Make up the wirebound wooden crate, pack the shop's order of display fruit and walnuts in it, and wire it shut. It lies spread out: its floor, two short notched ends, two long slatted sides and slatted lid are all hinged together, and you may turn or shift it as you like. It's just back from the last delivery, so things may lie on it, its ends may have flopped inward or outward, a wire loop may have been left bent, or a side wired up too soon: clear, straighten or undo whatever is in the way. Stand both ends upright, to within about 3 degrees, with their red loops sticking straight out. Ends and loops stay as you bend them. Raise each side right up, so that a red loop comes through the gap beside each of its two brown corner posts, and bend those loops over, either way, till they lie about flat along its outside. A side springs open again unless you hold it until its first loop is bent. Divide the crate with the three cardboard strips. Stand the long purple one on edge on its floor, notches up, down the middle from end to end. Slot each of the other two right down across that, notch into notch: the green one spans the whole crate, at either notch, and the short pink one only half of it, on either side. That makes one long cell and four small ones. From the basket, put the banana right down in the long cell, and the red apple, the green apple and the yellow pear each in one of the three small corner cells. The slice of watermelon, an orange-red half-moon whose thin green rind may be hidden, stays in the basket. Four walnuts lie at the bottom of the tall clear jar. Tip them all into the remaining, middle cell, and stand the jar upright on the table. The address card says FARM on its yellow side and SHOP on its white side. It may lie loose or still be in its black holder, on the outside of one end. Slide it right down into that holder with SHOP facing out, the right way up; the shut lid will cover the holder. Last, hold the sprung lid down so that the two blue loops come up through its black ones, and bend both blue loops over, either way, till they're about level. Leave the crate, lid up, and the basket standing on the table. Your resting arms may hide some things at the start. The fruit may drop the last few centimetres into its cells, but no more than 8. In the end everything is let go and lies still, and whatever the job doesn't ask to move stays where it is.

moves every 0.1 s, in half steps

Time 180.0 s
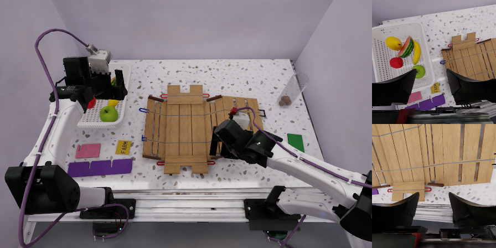C560 R538686327491583555599514494086 L436659379520560577598495479087

R473498447496504483500
R475496448497504481500
R461496441500502479500
R472496451500500482500
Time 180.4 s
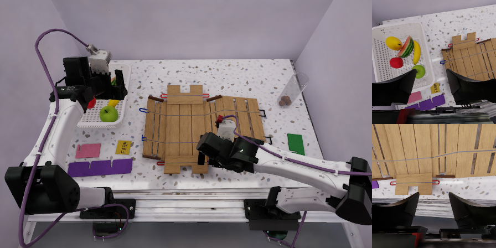C560 R527687319492584554599511497086 L436659379520560577598495479087

R477498454502502480500
R480498457505502481500
R473496455506498479500
R473506455506496479500
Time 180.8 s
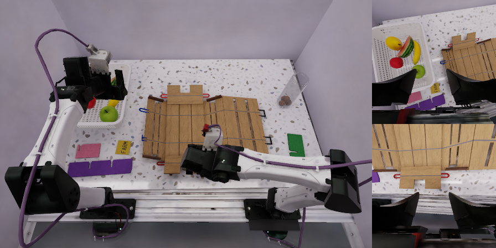C560 R518688312493584554600509499086 L436659379520560577598495479087

R488512471506498479500
R501510483507500481500
R515514496507500481500
R518512503508500485500
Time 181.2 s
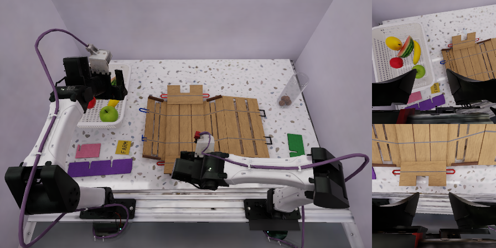C560 R514691309496584555600505500086 L436659379520560577598495479087

R519512507507500486500
R522514508505500488500
R526520507506500485500
R531524505504498483500
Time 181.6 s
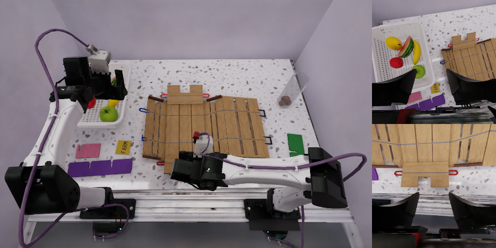C560 R513693310494583556600507500086 L436659379520560577598495479087

R532524507503498482500
R532518507503498482500
R532514507503498482500
R534512506503498482500
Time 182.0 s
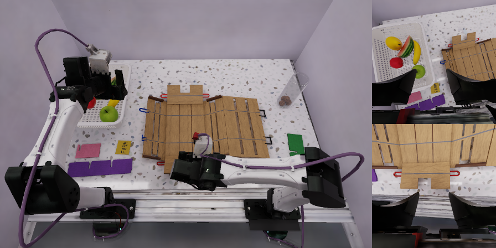C560 R512695310493583556600508499086 L436659379520560577598495479087

R535510502503498482500
R537508503503498479500
R538506502503498479500
R537506503503498479500
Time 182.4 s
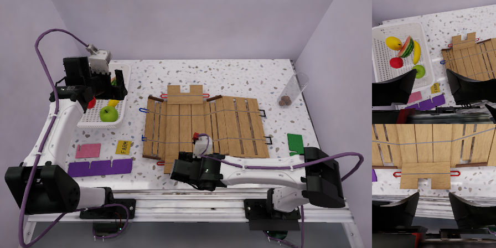C560 R512695310493583556600508499086 L436659379520560577598495479087

R537504503503498479500
R537504503503498482500
R537504503503498482500
R537504503503498482500
R538504502503498479500
R538504502503498479500
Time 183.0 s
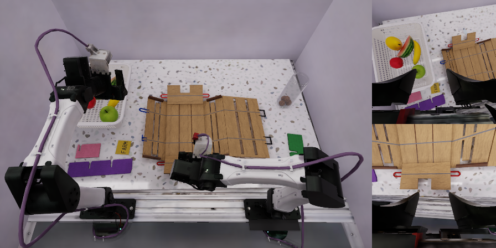C560 R512695311494582556600508499086 L436659379520560577598495479087

R537504500502498480500
R537504500502498480500
R534504500502498480500
R534504500502498480500
R536504499502498480500
R534504500500498482500
R534502500501498483500
R534502500501498483500
R534502500501496483500
R534504500501498483500
R534502500501498483500
R531502500501498483500
R531502500501498483500
R531502500501498483500
R531502500501498483500
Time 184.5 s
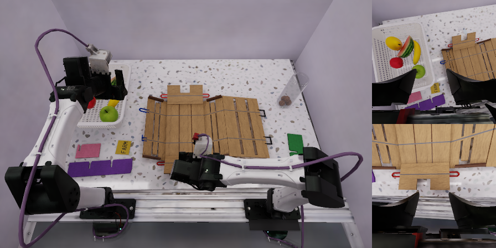C560 R513696311495582556600507499086 L436659379520560577598495479087

R533504501501498483500
R530506501500498484500
R527512504500498487500
R524518503498498488500
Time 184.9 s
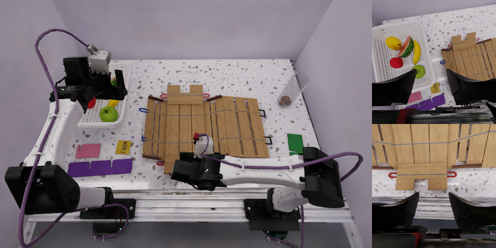C560 R515696311497582557600503500086 L436659379520560577598495479087

R522528508498498488500
R516530510499498493500
R509534514
R504532515
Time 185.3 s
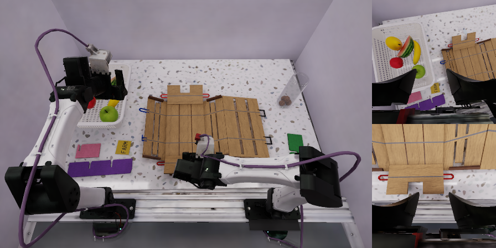C560 R518700313500583556600500500086 L436659379520560577598495479087

R500524513
R496520511
R496518508
R498518510
